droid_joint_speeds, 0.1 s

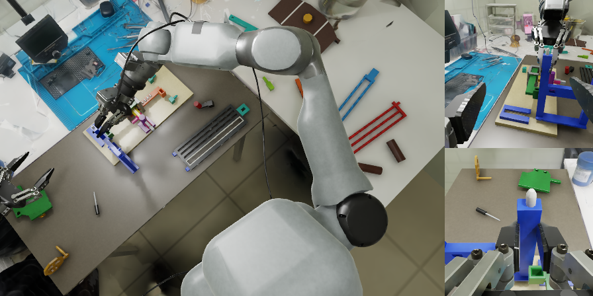R joints -137 -76 78 62 98 11 -59, 530 160 159, -19 85 -49, 98 21 -1, 18. L joints 114 18 -53 -79 -102 -20 68, 515 309 215, 41 -89 -18, -90 -43 10, 79. Camera 98 34 1074, 22 -14 -96, -55 -84 0

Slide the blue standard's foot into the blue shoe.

[-0.02, -0.03, 0.05, -0.02, -0.02, -0.05, -0.02, 1.00, 0.23, 0.13, -0.14, 0.29, -0.06, -0.34, 0.19, 0.20]
